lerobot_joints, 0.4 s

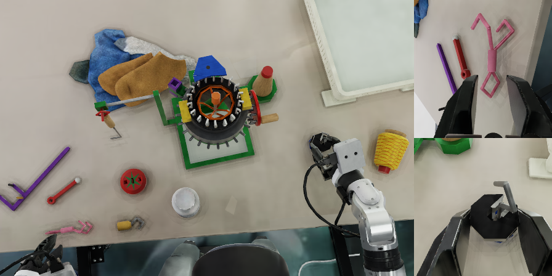R joints 0 -44 -12 -23 40 46 13, 306 -218 49, 82 27 -50, 31 -95 -1, 40. L joints -29 115 -111 7 7 -45 54, 118 343 47, 72 -22 -65, -69 -16 -71, 26. Camera 90 39 927, 26 -1 -96, -4 -100 0
{"right_j1.pos": -0.2, "right_j2.pos": -43.7, "right_j3.pos": -12.4, "right_j4.pos": -23.0, "right_j5.pos": 39.7, "right_j6.pos": 45.8, "right_j7.pos": 13.1, "right_grip.pos": 49, "left_j1.pos": -28.9, "left_j2.pos": 115.0, "left_j3.pos": -110.9, "left_j4.pos": 7.4, "left_j5.pos": 6.8, "left_j6.pos": -45.2, "left_j7.pos": 53.6, "left_grip.pos": 32}

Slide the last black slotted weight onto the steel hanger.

{"right_j1.pos": -2.2, "right_j2.pos": -44.2, "right_j3.pos": -11.8, "right_j4.pos": -20.3, "right_j5.pos": 39.2, "right_j6.pos": 45.3, "right_j7.pos": 14.0, "right_grip.pos": 0, "left_j1.pos": -28.9, "left_j2.pos": 115.0, "left_j3.pos": -110.9, "left_j4.pos": 7.4, "left_j5.pos": 6.8, "left_j6.pos": -45.2, "left_j7.pos": 53.6, "left_grip.pos": 33}
